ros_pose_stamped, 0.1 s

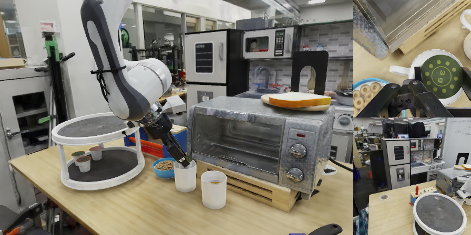R 542 -74 99, 34 -40 -85, -76 -65 0, 49. Camera -31 -427 433, 81 52 -28, 53 -85 -5
pose: {position: {x: 0.5424, y: -0.0736, z: 0.0995}, orientation: {x: 0.875, y: -0.399, z: 0.248, w: 0.114}}
gripper: {position: 0.0492}

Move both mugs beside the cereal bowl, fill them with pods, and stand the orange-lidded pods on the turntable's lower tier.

pose: {position: {x: 0.5434, y: -0.0716, z: 0.0964}, orientation: {x: 0.875, y: -0.399, z: 0.248, w: 0.114}}
gripper: {position: 0.0312}
